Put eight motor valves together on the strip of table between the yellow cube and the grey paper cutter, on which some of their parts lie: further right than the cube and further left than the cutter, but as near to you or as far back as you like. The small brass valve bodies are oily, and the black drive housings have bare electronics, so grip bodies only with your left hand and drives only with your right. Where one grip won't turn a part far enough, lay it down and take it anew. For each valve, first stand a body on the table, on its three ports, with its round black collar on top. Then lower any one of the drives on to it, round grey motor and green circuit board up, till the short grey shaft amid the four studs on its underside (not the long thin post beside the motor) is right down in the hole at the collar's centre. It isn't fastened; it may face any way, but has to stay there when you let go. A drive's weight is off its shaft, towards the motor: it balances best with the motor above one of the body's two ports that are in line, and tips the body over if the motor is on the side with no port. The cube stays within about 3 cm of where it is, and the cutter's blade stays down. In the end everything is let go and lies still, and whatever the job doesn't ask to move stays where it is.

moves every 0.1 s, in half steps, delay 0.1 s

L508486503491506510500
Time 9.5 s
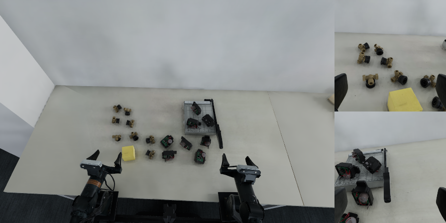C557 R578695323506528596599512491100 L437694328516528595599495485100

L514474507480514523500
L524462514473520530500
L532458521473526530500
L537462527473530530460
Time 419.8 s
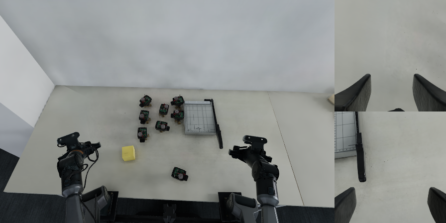C557 R589692330514577562598499479080 L407691335474576559592502538046

hold
hold
hold
hold
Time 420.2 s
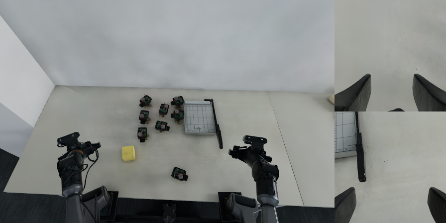C557 R589692330514577562598499479080 L407691335474576559592502538046

hold
hold
hold
hold
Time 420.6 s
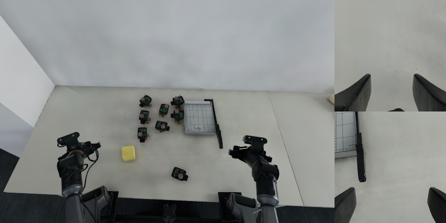C557 R589692330514577562598499479080 L407691335474576559592502538046

hold
hold
hold
hold
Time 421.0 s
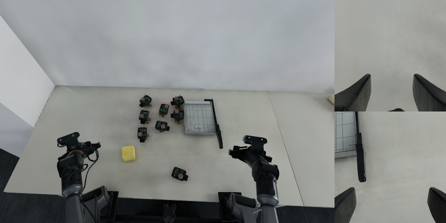C557 R589692330514577562598499479080 L407691335474576559592502538046

done
